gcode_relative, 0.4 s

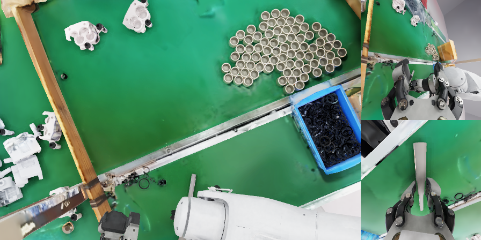R 271 212 22, -22 20 -95, 50 87 7, 24. L 369 311 221, 83 -45 -34, -4 -65 76, 61. Camera 488 143 820, 5 0 -100, -33 -94 -1

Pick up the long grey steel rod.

T1 G91 G1 X10.7 Y-9.3 Z37.3 A0.0 B-0.1 C-2.6 S0.0
T2 G91 G1 X-3.1 Y-7.3 Z-6.9 A-6.9 B0.2 C0.9 S60.3
